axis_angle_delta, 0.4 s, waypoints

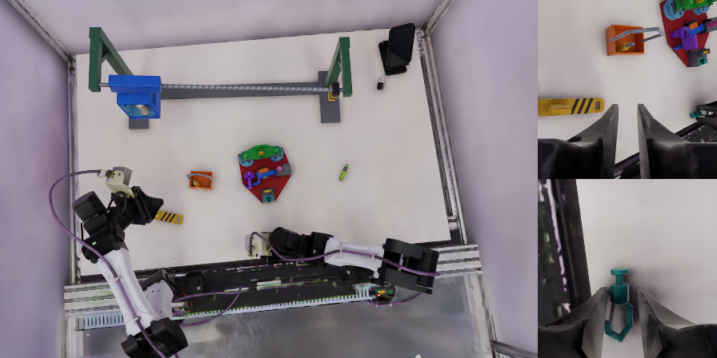R 96 2 20, 9 65 -75, 100 -9 3, 30. L 239 292 185, 62 -49 -61, -19 -85 48, 17. Camera 40 21 1391, 19 -3 -98, -10 -99 1

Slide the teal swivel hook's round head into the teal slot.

right rotation: -0.01 0.08 -1.00 0.5; gripper: 0.0
left position: 0.0 0.0 0.0; gripper: 1.7
